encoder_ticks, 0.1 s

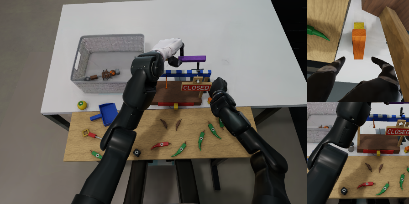R joints -49 -31 39 17 -78 1 51, 574 -296 56, 16 -47 -87, 94 33 0, 47, tips 2 83 169, 2 146 186, -10 96 122, -27 101 119, -48 106 117. L joints -82 -5 -6 35 63 26 -57, 593 -108 305, 7 -47 -88, 94 -26 21, 18, tips -4 106 163, -3 145 171, 7 109 114, 24 112 115, 42 111 114. Camera 146 -12 862, 45 2 -89, -4 -100 -4
1486,1696,2487,2244,1164,2064,2627,47,2,83,169,2,146,186,-10,96,122,-27,101,119,-48,106,117,1115,1990,1984,2450,2770,2339,1397,18,-4,106,163,-3,145,171,7,109,114,24,112,115,42,111,114

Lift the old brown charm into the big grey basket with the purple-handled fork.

1486,1696,2487,2244,1164,2064,2627,45,2,83,169,2,147,186,-10,96,122,-27,101,119,-48,106,117,1138,1969,2015,2436,2813,2326,1389,0,-4,105,163,-3,144,171,7,109,114,24,112,115,42,111,114
